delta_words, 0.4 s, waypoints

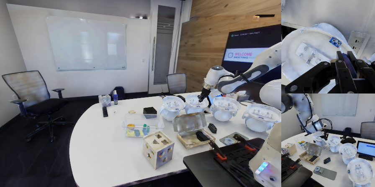R 564 404 951, 6 91 40, -89 23 -40, 14. Camera 655, 1 35 94, 100 -3 0

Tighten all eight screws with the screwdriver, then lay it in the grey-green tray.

R left 1 down 1 tipaway 1 cw 18 tipleft 8 close 14
